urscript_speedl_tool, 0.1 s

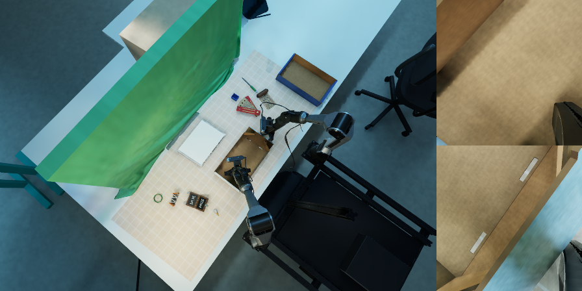R 269 1187 325, -41 89 -17, 2 20 98, 0. L 108 1203 108, -2 98 20, 99 0 13, 0. Camera 1218, 0 98 21, 100 0 0

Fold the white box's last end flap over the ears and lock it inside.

speedl(in_tool([0.037, -0.050, -0.028, -0.07, -0.09, 0.72]), a=5) # right
rq_move(255) # right
speedl(in_tool([0.002, -0.001, -0.005, 0.00, 0.00, 0.00]), a=5) # left
rq_move(255) # left
